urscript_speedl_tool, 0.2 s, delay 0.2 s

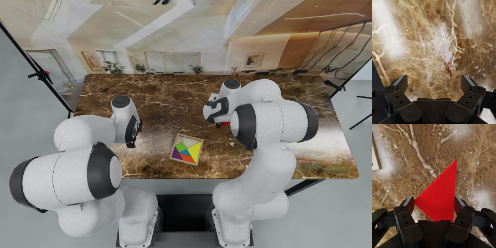R 206 1070 607, 0 100 0, 39 0 92, 64. L -237 1020 478, 0 100 0, 26 0 97, 85. Camera 1144, 1 88 48, 100 -1 0

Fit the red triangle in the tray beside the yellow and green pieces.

speedl(in_tool([0.088, -0.110, 0.007, 0.00, 0.00, -0.08]), a=5) # right
rq_move(184) # right
speedl(in_tool([0.000, 0.000, 0.000, 0.00, 0.00, 0.00]), a=5) # left
rq_move(1) # left
